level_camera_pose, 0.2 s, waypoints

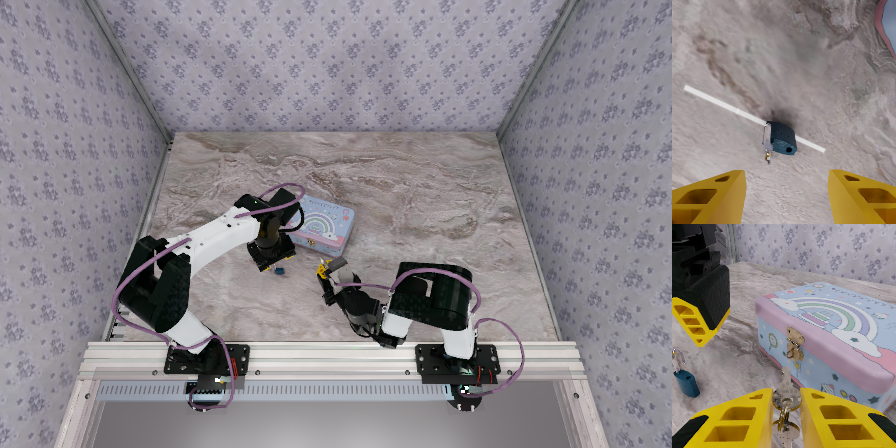R -26 861 376, -52 13 84, 85 -2 53, 13. L -155 873 399, 2 100 4, 88 -4 48, 43. Camera 945, 0 86 50, 100 0 0
R493715344448513584585498553013 L461718350502600504588496548043

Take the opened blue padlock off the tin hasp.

R493715344448512584585498553000 L460724348500600499585501553042
